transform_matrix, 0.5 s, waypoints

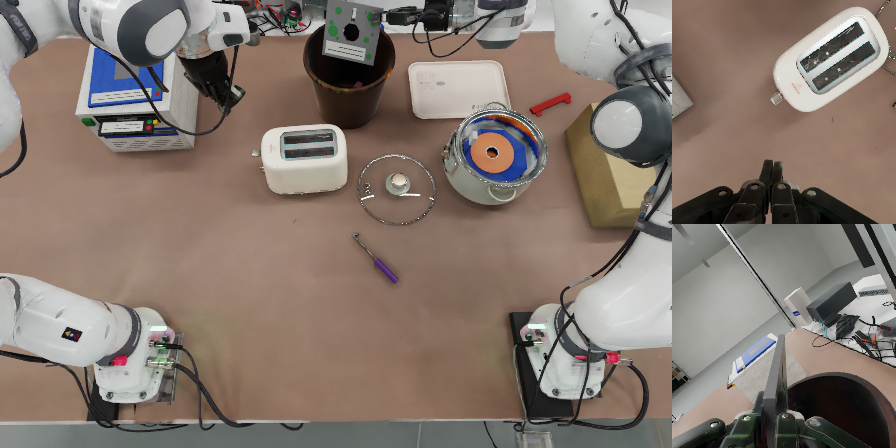R 733 -88 311, 15 97 -19, 81 -23 -54, 10. L 416 245 377, -1 0 -100, -49 -87 0, 0. Camera -94 17 1061, 35 0 -94, -1 -100 -1
right matrix: 0.571 0.807 0.152 0.733 0.067 -0.231 0.971 -0.088 0.818 -0.544 -0.186 0.311; gripper: 0.010
left matrix: 0.871 -0.491 -0.006 0.416 -0.491 -0.871 0.001 0.245 -0.006 0.002 -1.000 0.377; gripper: 0.000

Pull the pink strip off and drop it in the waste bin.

right matrix: 0.571 0.805 0.161 0.735 0.057 -0.234 0.970 -0.090 0.819 -0.545 -0.180 0.311; gripper: 0.000
left matrix: 0.871 -0.491 -0.005 0.416 -0.491 -0.871 0.001 0.245 -0.005 0.002 -1.000 0.377
